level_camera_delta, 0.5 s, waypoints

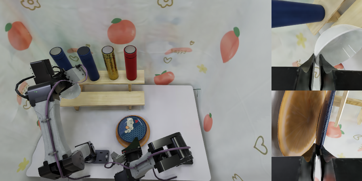R -9 870 209, -23 40 89, -12 -92 38, 6. L -360 591 409, -8 68 72, 51 65 -56, 8. Camera 927, -1 85 52, 100 1 0

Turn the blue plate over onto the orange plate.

R505521503499499501494 L500500500500500500492
